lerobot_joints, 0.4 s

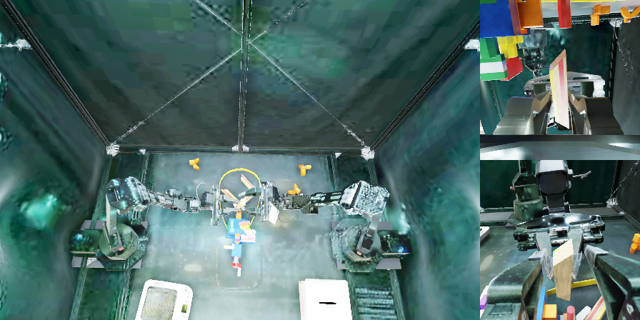R joints -28 15 46 -30 -65 15, 128 -7 157, 0 100 -1, 100 0 -1, 37. L joints 27 21 46 28 -72 -7, 124 9 130, -1 -100 4, 100 -1 6, 18. Camera -226 20 1231, 44 -2 -90, 1 -100 2
{"right_j1.pos": -28.4, "right_j2.pos": 15.2, "right_j3.pos": 45.6, "right_j4.pos": -30.4, "right_j5.pos": -65.1, "right_j6.pos": 14.8, "right_grip.pos": 71, "left_j1.pos": 26.6, "left_j2.pos": 20.8, "left_j3.pos": 46.4, "left_j4.pos": 28.3, "left_j5.pos": -72.1, "left_j6.pos": -6.8, "left_grip.pos": 34}

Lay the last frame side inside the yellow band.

{"right_j1.pos": -31.4, "right_j2.pos": 12.1, "right_j3.pos": 50.1, "right_j4.pos": -32.9, "right_j5.pos": -67.5, "right_j6.pos": 14.6, "right_grip.pos": 76, "left_j1.pos": 26.6, "left_j2.pos": 20.8, "left_j3.pos": 46.4, "left_j4.pos": 28.3, "left_j5.pos": -72.1, "left_j6.pos": -6.8, "left_grip.pos": 0}
